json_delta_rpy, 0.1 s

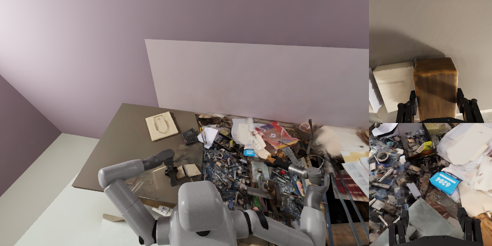R 362 -540 156, 72 40 -57, 49 -87 1, 72. L 362 150 49, 1 0 -100, -22 98 -1, 56. Camera -78 59 1095, 67 -3 -75, -7 -100 -3

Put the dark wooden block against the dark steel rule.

{"left": {"position": {"x": 0.5, "y": -1.8, "z": 0.1}, "grip": 0.59}}
